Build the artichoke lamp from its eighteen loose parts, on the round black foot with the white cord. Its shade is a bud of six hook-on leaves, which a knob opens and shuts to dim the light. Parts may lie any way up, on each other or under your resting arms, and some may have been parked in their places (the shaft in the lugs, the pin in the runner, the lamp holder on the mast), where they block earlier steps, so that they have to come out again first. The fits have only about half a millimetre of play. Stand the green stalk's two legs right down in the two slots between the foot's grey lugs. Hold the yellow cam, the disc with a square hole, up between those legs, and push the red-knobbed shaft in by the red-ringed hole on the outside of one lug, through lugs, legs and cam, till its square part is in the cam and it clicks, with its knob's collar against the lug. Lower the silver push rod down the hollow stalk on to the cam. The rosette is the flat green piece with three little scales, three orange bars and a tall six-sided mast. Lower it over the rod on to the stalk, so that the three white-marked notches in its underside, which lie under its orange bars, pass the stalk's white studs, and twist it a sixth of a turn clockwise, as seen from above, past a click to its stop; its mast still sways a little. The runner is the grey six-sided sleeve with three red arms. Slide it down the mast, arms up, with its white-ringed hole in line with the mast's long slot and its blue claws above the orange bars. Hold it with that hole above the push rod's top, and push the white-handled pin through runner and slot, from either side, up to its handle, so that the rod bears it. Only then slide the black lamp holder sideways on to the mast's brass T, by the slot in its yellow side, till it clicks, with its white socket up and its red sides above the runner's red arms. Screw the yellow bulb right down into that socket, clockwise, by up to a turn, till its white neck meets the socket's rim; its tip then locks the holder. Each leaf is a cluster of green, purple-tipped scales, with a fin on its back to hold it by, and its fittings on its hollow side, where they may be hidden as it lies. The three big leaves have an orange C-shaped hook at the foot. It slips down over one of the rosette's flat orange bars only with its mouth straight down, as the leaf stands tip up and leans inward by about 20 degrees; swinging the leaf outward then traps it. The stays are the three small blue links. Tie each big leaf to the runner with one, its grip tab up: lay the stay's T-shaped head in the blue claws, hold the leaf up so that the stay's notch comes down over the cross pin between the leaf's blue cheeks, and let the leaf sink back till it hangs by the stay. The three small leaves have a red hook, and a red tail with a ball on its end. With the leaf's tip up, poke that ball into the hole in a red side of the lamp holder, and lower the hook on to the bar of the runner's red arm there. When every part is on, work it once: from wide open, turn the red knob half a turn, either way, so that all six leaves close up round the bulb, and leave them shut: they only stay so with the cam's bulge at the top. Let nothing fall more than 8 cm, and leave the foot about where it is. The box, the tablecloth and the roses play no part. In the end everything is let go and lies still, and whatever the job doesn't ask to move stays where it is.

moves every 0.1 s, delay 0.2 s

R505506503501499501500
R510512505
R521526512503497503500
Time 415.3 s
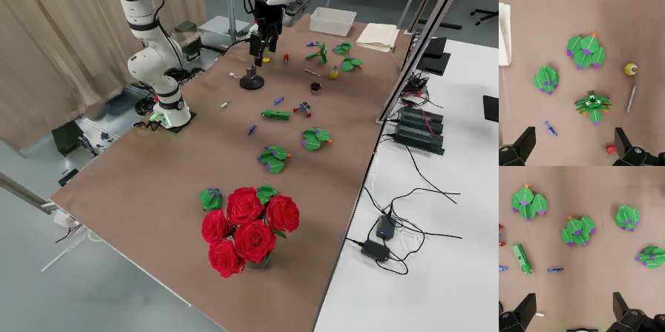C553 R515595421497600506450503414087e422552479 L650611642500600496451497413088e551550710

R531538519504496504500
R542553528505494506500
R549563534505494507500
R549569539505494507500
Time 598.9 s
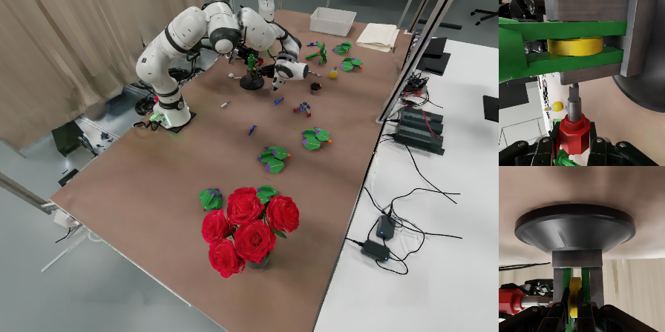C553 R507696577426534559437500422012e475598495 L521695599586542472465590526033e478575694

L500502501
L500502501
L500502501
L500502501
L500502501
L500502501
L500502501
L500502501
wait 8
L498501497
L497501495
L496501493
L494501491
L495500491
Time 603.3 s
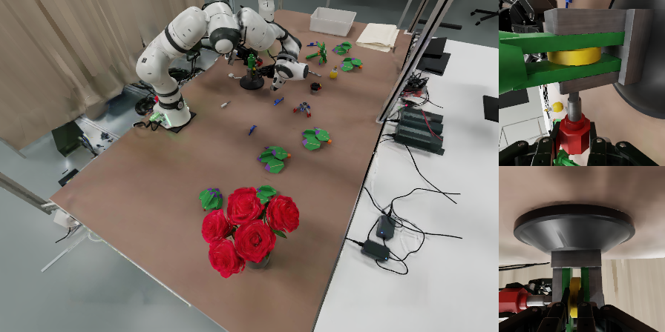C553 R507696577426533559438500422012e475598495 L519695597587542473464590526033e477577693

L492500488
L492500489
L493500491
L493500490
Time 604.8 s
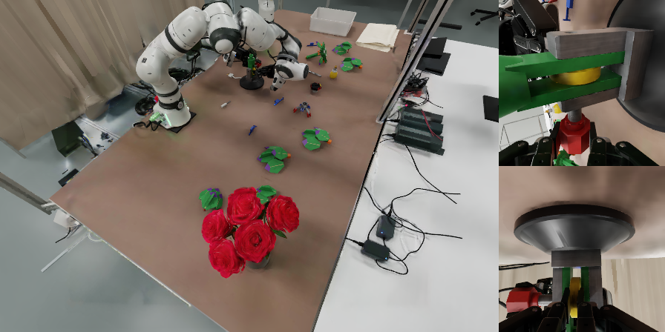C553 R507696577426533559438500422012e475598495 L517695593587542474465590526033e476579691

L496500495
L496500495
L496500495
L496500495
L496500495
L496500495
L496500495
L496500495
L496500495
L496500495
L496500495
L496500495
L496500495
L496500495
L496500495
L496500495
L496500495
L496500495
L497500495
L497500496
L497500496
L497500496
L497500496
L497500496
L496500496
L496500497
L496500497497502498490
L496501497495502496490
L497502495493502493490
L499502495491502490490
L499500494493502493490
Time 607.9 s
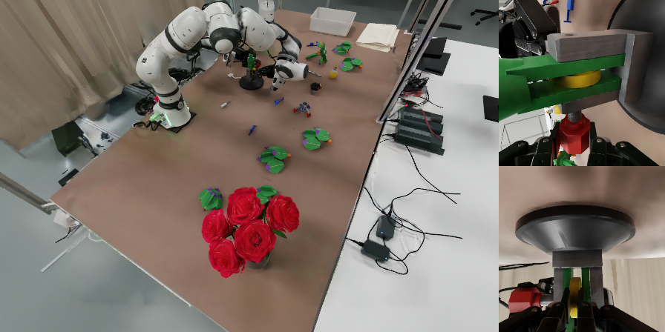C553 R507696577426533559438499422013e475598495 L517695593588540474466591524033e474581691

L500499494496503497490
L498498495501503504490
L497498497505503509490
L495499498508503513490
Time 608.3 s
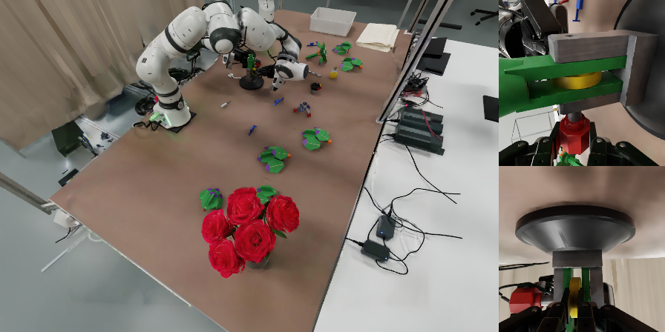C553 R507696577426533559438499422013e475598495 L517695593590534473471593521033e473583691

L494500499510503517490
L498502502510502516490
L499504502508502514490
L501503501504502509490
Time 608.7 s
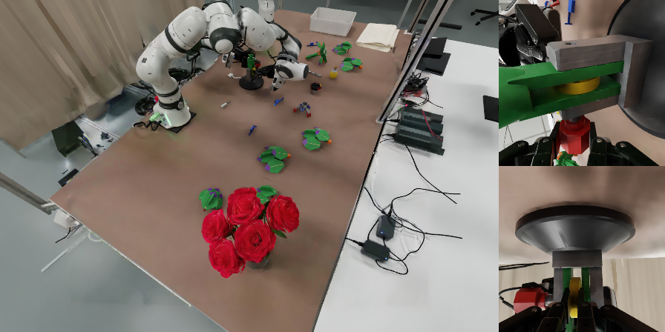C553 R507696577426533559438499422012e475598495 L515695592586545475462588529033e476580691

L503503500500502504490
L503500500496502498490
L504498500493502494490
L503498500491502492490
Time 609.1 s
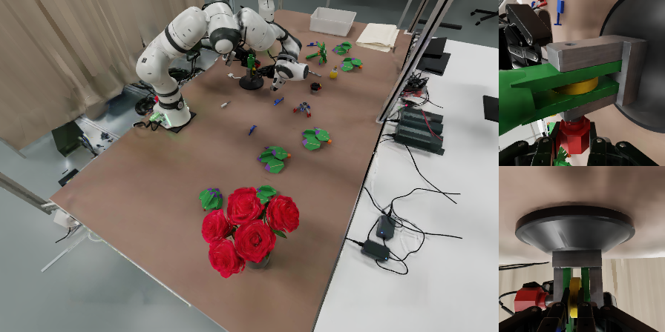C553 R507696577426533559438499422012e475598495 L515695592584548476459586530033e478578690

L501497501490502490490
L502498501494502494490
L502499501497502498490
L502500501
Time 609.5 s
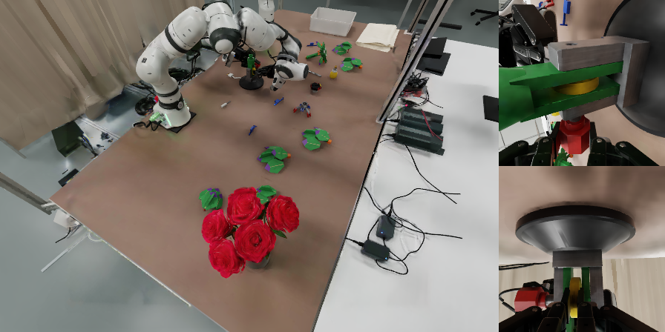C553 R507696577426533559438499422012e475598495 L515695592587542474464590526033e476579690

L502500501
L502500501
L502500501
L502500501
L502500501
L502500501
L502500501
L502500501
L502500501
L502500501
L502500501
L502500501
L500500499
L498500497
L496500494
L496500494
L495500493
L495500492
L494500490
L493500489
L493500489
L493500489
L493500489
L493500489
L493500489
L493500489
L493500489
L493500489
L493500489
L493500489
L493500489
L493500489
L493500489
L494500492
L496499495
L496501495497502498490
L496502495495502496490
L497502494493502493490
L499502493491502490490
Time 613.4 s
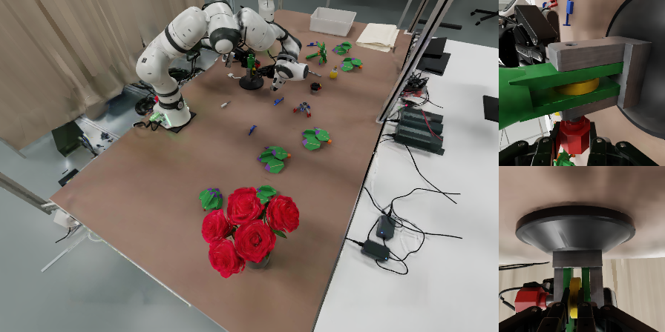C553 R507696577426533559438499422013e475598495 L515695592587541473465590525033e474581691

L499500493493502493490
L500498492496502496490
L498497494501502503490
L496496495505501508490
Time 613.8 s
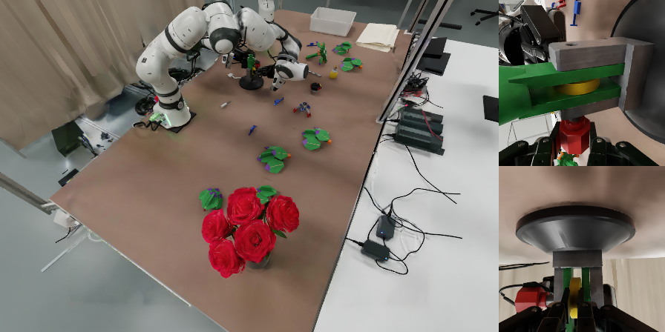C553 R507696577426533559438499422013e475598495 L515695592589535472470593521033e473583691

L495498496508501512490
L493500498510501515490
L494502498509501515490
L499504503508500513490
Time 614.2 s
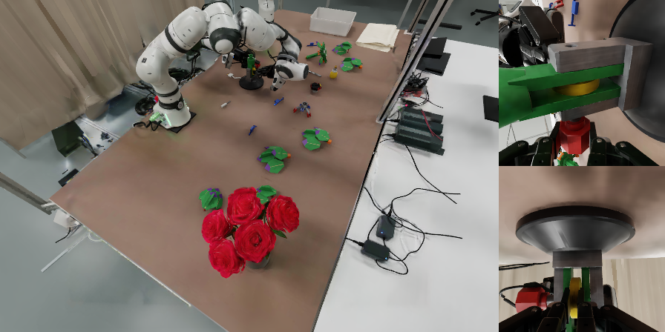C553 R507696577426533559438499422013e475598495 L514695590587541472466590526033e474582691

L504503504505499507490
L506503503502499503490
L506500502498499497490
L507498502494499493490
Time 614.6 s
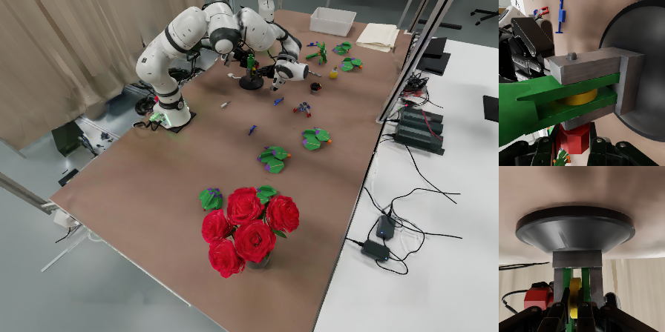C553 R507696577426533559438499422012e475598495 L513695589583549474459586530033e477578690

L505497503493499491490
L504497504492499489490
L504498504495499493490
L504500504498499497490
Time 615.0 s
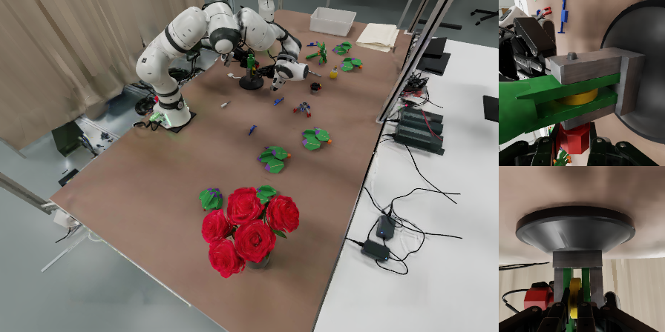C553 R507696577426533559438499422012e475598495 L513695589585544472463589527033e476579690

L504500503
L504500503
L504500503
L504500503
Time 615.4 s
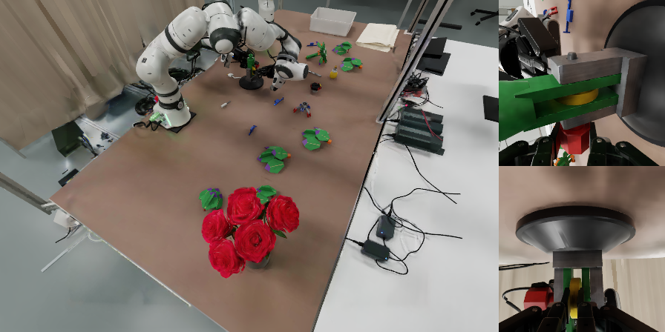C553 R507696577426533559438500422012e475598495 L513695590586542472464590526033e475581691

L504500503
L504500503
L504500503
L504500503
L504500503
L504500503
L504500503
L504500503
L504500503
L503500502
L502500501
L501500499
L500500498
L500500498
L500500498
L500500498
L500500498
L500500498
L500500498
L500500498
L500500498
L500500498
L500500498
L500500498
L500500498
L500500498
hold
L500500499
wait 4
R500499500500500501516 L500500499500500500516
R500499500500500501516 L500500499500500500516
R500499500500500501516 L500500499500500500516
R501500497500500500506 L499500500500501499509
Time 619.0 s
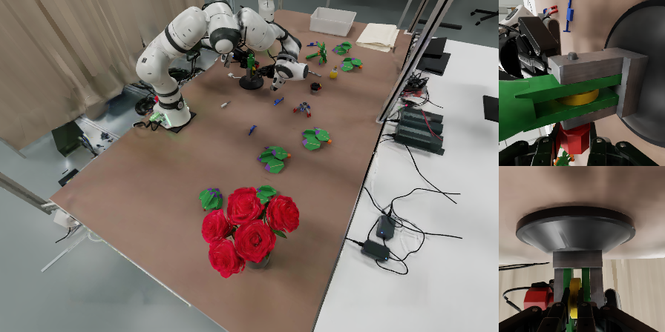C553 R507696578426533559438500422022e475598495 L514695589586542472464590525039e475581690

R502501494 L495500502
R502500493 L491500503
R502500493 L491500504
R502500493 L491500504
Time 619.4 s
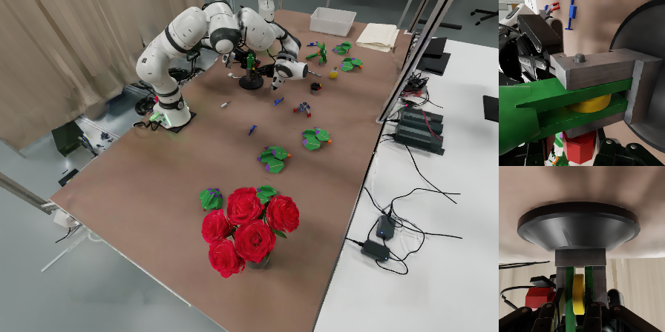C553 R507696579426533559438500422028e475598495 L516695588587542473464590524049e475581689

R502500493 L491500504
R502500493 L491500504
R502500493 L491500504
R502500494 L491500504
R502500494 L491500504
R501500495 L491500504
R501500496 L494500504
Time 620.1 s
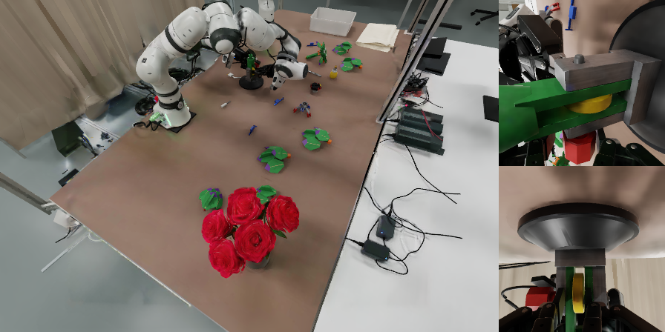C553 R507696578426533559438500422028e475598495 L515695588587542473464590524049e475581690

R500500496 L497500503
R500500496 L501500503
R500500496 L504499502
R500500496 L504499502
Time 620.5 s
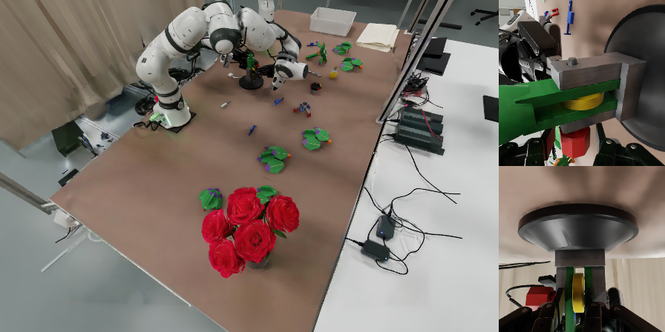C553 R507696578426533559438500422028e475598495 L513695589586542471465590525049e474582691

R500500496 L504499502
R500500496 L504499502
R500500497 L504499502
R500500497 L504499502
R499499498 L504499502
L503499501
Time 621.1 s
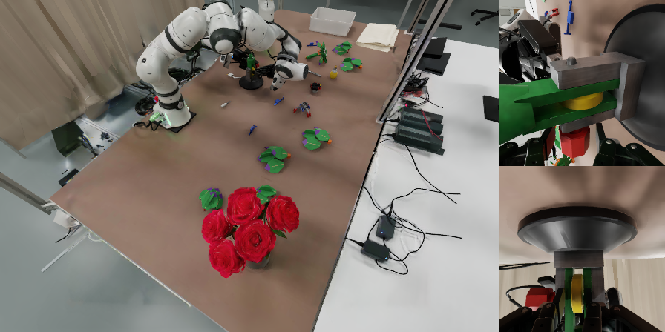C553 R507696577426533559437500422028e475598495 L513695589586541471465590525049e474582691

L502499501
hold
hold
hold
hold
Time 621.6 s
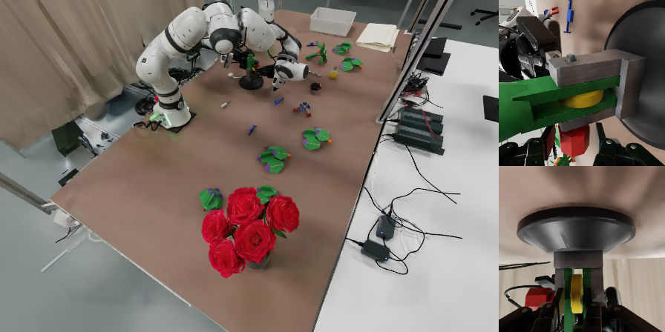C553 R507696577426533559437500422028e475598494 L513696589587541471465590525049e474582691

hold
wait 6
R504499497 L494497502
R507497495 L489494504
R513495490 L479488508
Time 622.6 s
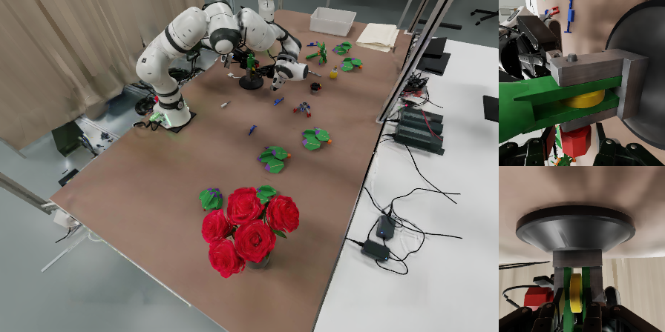C553 R507696577426532559438500422028e475598494 L514695589587541471465590525049e474581691

R519493485 L470482513
R524486480500501501500 L479466524499499500500
R527480477499502502500 L490453533498498500500
R526471476499503503500 L512447545498497500500
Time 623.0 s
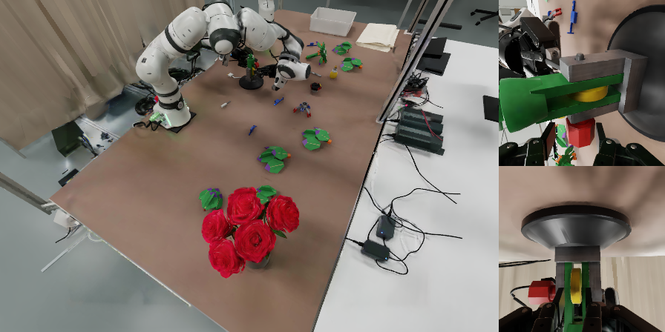C553 R511692573426532560437501422028e475598493 L509690592587541471466591524049e477577694

R525464476499505503500 L530446555498497501500
R521460479500506503500 L541458565500498503500e583435525
R518456483501506503500 L544471571503500505500e599438518
R515454488501507503500 L547495572507496510500
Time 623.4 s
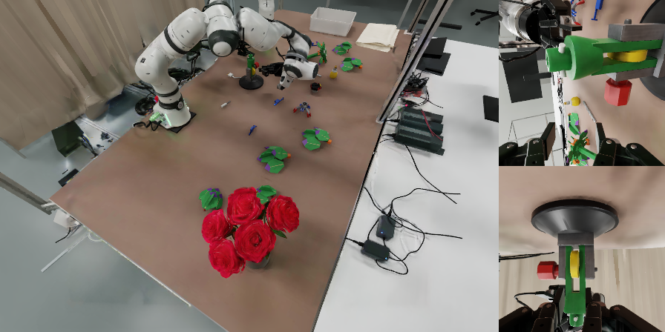C553 R519682564428530563434500425028e475597489 L517672606589535472469593520049e491564702

R513454492502507503500 L549513570510492515500
R510457495502506503500 L544525551511486518500
R508460497502506502500 L539530533510481520500
R507464498502505502500 L530532515508478521500
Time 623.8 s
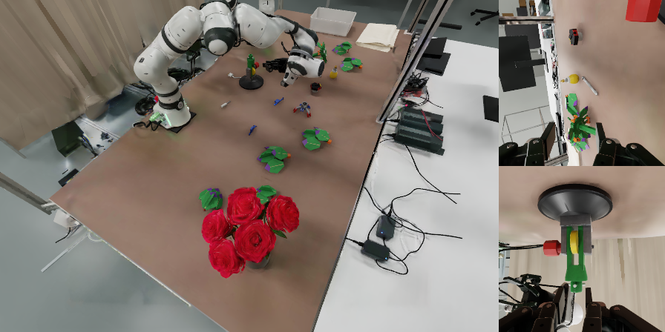C553 R523670559431528567431501428028e473593485 L532675625586548483457587525049e511553703

R506468499502505502500 L525531505507477521500
R504473501502504502500 L521529498506477520500
R503477502501504502500 L519527493504477520500
R502480503501504502500 L518524487502477519500e489508481
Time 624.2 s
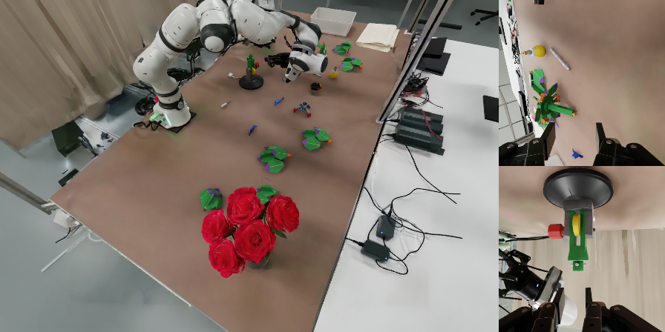C553 R525663556433527569429503430028e471590484 L541686631574567507433572518049e519551701

R502481503501504502500 L520522481500478517500
R501485504501503503500 L522521476498478517487
R500488505500503503500 L523521474496479516487
R499491506500502503500 L525519471494479516488
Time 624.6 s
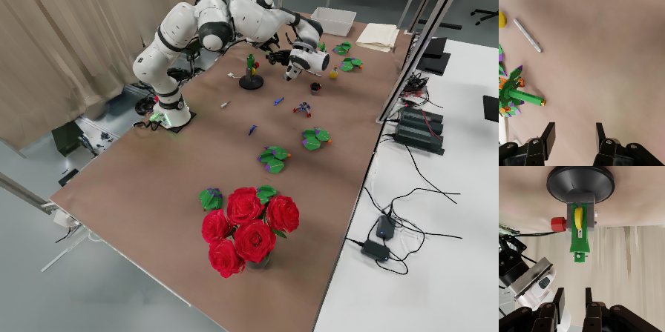C553 R526660556434526570428504431028e470589483 L547693630557579522419558503048e521552697

R499491506500502502500 L528518469493479515500
R499492506500502502500 L532516466492479515500
R500492506500502502500 L536515464490480514500
R500492506500503502500 L542513462489480512500
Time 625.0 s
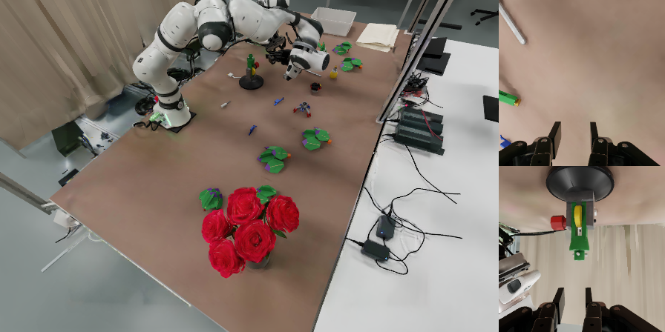C553 R526659556434526570428503431028e470589483 L554699626535590528411541479035e522554692

R500492506500503502500 L546512463487479511500
R500492506500503502500 L551509464487479510500
R500492506500502502500 L554508465486480509500
R500492506500502502500 L555506467486482507500
